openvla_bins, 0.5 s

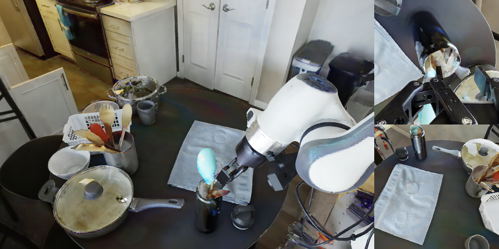R 102 152 657, -38 67 64, -69 26 -68, 47. Camera 832, -1 -76 -65

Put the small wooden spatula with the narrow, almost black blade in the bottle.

135 104 101 128 127 128 254
